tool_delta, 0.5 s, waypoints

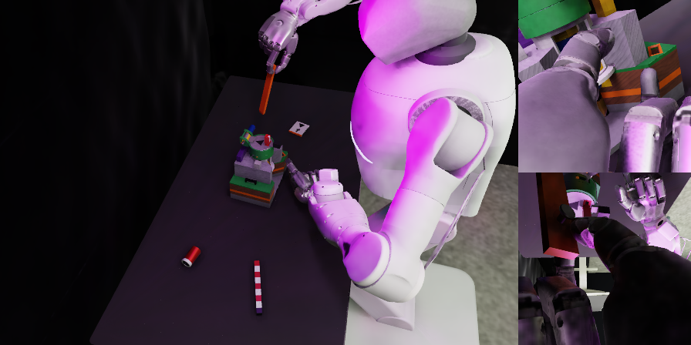R 43 665 1036, -17 96 -21, 79 26 56, 6, tips -43 -86 195, -42 -97 193, -28 -77 98, -6 -78 91, 12 -85 82. L 96 890 882, -36 -30 88, 24 89 40, 38, tips -50 73 197, -48 120 197, -26 79 99, -6 81 93, 13 87 83. Camera 994, 0 72 69, 100 0 0

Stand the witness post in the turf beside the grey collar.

R424499583471480514494t500501500i500500500 L500500500500500500502t500501500i500499500
